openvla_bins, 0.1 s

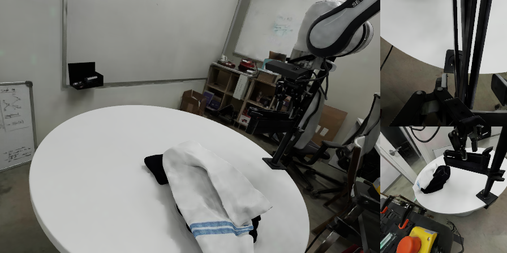R 340 -50 732, -11 87 48, -40 -48 78, 59. Camera 408, 27 -87 -41

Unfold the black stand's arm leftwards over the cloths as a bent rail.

128 128 128 128 128 128 173
